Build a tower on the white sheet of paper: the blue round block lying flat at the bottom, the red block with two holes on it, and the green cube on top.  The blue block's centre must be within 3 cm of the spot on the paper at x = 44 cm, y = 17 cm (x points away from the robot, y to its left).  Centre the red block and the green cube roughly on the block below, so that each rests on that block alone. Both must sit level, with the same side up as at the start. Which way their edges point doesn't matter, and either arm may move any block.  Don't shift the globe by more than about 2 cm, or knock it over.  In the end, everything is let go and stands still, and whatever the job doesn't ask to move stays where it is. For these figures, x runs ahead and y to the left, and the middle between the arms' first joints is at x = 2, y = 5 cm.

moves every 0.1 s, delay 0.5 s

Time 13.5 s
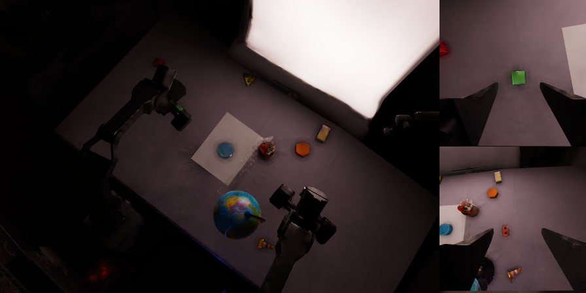C573 R564787293530586541577503436086 L464810375524595521569499427075

hold
hold
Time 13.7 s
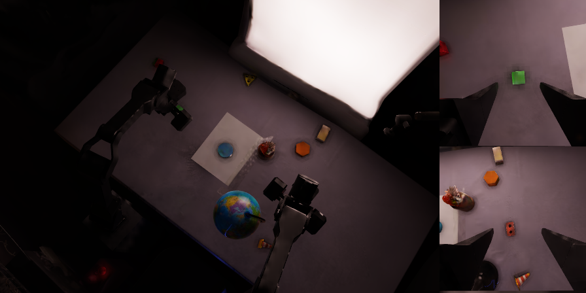C573 R560801298525591532576501435086 L464810375524595521569499427075

hold
hold
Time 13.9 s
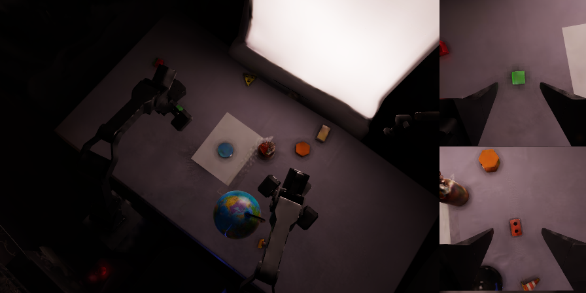C573 R557809300523594526576500434086 L464810375524595521569499427075

hold
R500504500500500500465
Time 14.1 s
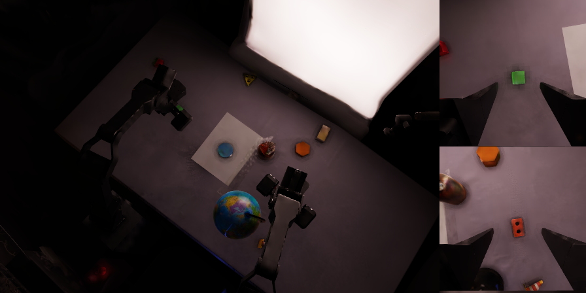C573 R556811300522594525575499434086 L464810375524595521569499427075

R500509500500500500465
R500511500500500500479
R500510499
R501508499500501500506
R500508499
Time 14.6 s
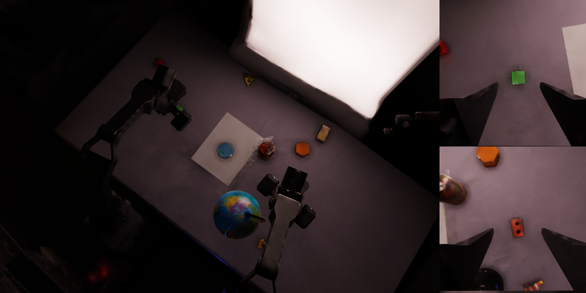C573 R557811300522594525575499434079 L464810375524595521569499427075

R500507500
R500507499
